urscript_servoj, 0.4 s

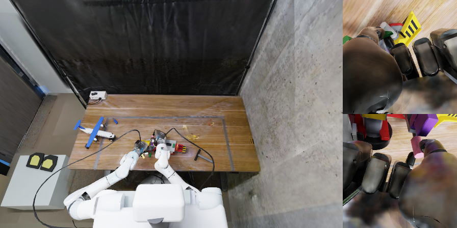R joints -52 1 -43 -104 -70 -52 20, 535 86 80, 24 45 -86, -89 45 -1, 15, tips -25 -149 236, -24 -172 237, -7 -144 142, 13 -146 138, 32 -150 128. L joints 59 58 38 -140 64 31 -45, 417 142 65, 4 6 -100, 100 -8 3, 3, tips -27 162 225, -30 174 227, -12 152 144, 5 158 133, 24 162 123. Camera -106 -29 1373, 55 -2 -83, -2 -100 2
servoj([-0.8995, 0.0130, -0.7446, -1.8161, -1.2267, -0.9087, 0.3461]) # right
rq_move(216) # right
set_thumb([-0.025, -0.149, 0.236]) # right
set_index([-0.024, -0.172, 0.237]) # right
set_middle([-0.007, -0.144, 0.142]) # right
set_ring([0.013, -0.146, 0.138]) # right
set_little([0.032, -0.150, 0.128]) # right
servoj([1.0329, 1.0139, 0.6594, -2.4353, 1.1223, 0.5356, -0.7834]) # left
rq_move(248) # left
set_thumb([-0.027, 0.162, 0.225]) # left
set_index([-0.030, 0.174, 0.227]) # left
set_middle([-0.012, 0.152, 0.144]) # left
set_ring([0.005, 0.158, 0.133]) # left
set_little([0.024, 0.162, 0.123]) # left

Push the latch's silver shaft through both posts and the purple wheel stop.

servoj([-0.8994, 0.0140, -0.7462, -1.8161, -1.2255, -0.9085, 0.3472]) # right
rq_move(255) # right
servoj([1.0514, 1.0292, 0.6490, -2.4593, 1.1301, 0.5553, -0.7845]) # left
rq_move(255) # left
set_index([-0.030, 0.173, 0.227]) # left
